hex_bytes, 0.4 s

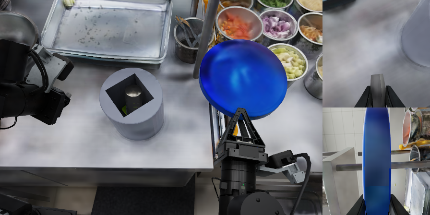R 147 428 173, 15 -2 99, -3 100 3, 24. L -228 506 250, 21 87 44, 89 1 -45, 15. Camera 667, 0 91 41, 100 0 0

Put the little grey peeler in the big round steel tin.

800800800800800800DE09C2A547927C870082EE70
